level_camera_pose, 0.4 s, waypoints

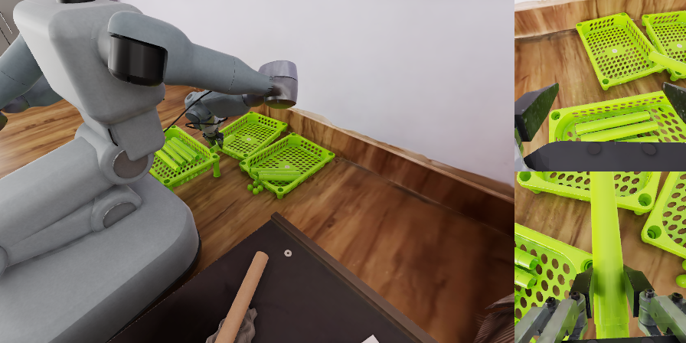R -183 677 954, 10 91 40, 94 4 -34, 29. L -449 486 1097, 68 57 46, 56 1 -83, 101. Camera 866, 0 66 75, 100 0 0
R454669489510591540594504466029 L388621524568557546556501417101

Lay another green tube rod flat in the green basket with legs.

R417669489481586548598516510000
